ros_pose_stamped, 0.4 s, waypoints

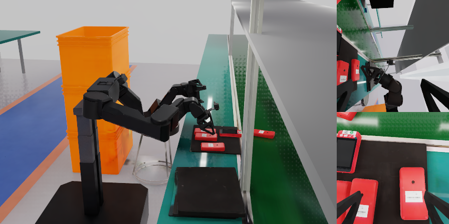R 691 -109 93, 62 0 -79, 0 -100 0, 96. L 635 163 199, 60 -79 8, -12 1 99, 99. Base. Camera 588 -1812 803, -7 94 -34, 100 7 0
right_pose: {position: {x: 0.6911, y: -0.1089, z: 0.0927}, orientation: {x: -0.945, y: -0.001, z: -0.326, w: 0.002}}
right_gripper: {position: 0.0958}
left_pose: {position: {x: 0.6352, y: 0.1628, z: 0.1994}, orientation: {x: 0.651, y: 0.185, z: 0.267, w: 0.686}}
left_gripper: {position: 0.0986}
base: {forward: 0.0000, left: 0.0000, turn_left: 0.000}

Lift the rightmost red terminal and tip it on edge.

right_pose: {position: {x: 0.6832, y: -0.1361, z: 0.0895}, orientation: {x: -0.945, y: 0.000, z: -0.328, w: 0.001}}
right_gripper: {position: 0.0963}
left_pose: {position: {x: 0.6351, y: 0.1627, z: 0.1994}, orientation: {x: 0.651, y: 0.185, z: 0.267, w: 0.686}}
left_gripper: {position: 0.1000}
